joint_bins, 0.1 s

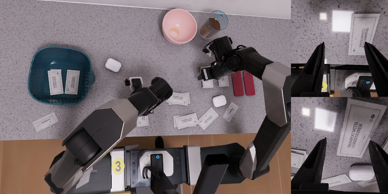R joints 18 122 -84 43 -1 6, 351 -216 44, 0 0 -100, 22 -98 0, 59. L joints -50 115 -71 41 6 -54, 217 91 63, 1 -1 -100, 8 -100 1, 58. Camera 152 197 857, 14 -18 -97, -2 -98 18

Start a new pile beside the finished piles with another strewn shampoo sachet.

131 127 130 127 128 122 161 136 123 130 130 128 136 159
